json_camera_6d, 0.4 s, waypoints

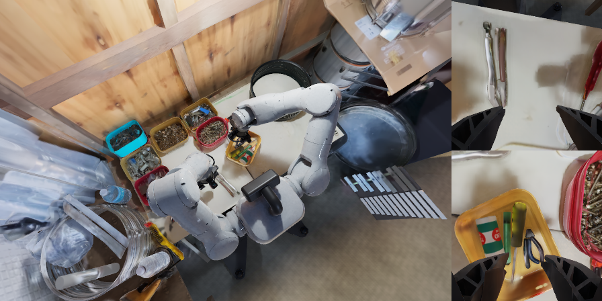R 71 -66 1175, -7 36 93, -63 -74 24, 42. L -86 160 1128, 9 40 91, -74 64 -21, 56. Camera 1258, 0 -31 -95
{"right": {"position": [0.071, -0.066, 1.175], "rotation": [-0.775, 0.566, -0.282, -0.628, -0.740, 0.241], "gripper": 0.042}, "left": {"position": [-0.086, 0.160, 1.128], "rotation": [0.668, 0.656, -0.352, -0.739, 0.641, -0.208], "gripper": 0.056}}

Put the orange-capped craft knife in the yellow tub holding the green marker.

{"right": {"position": [0.076, -0.211, 1.245], "rotation": [-0.781, 0.536, -0.320, -0.614, -0.752, 0.240], "gripper": 0.042}, "left": {"position": [-0.086, 0.160, 1.128], "rotation": [0.668, 0.656, -0.352, -0.739, 0.641, -0.207], "gripper": 0.056}}
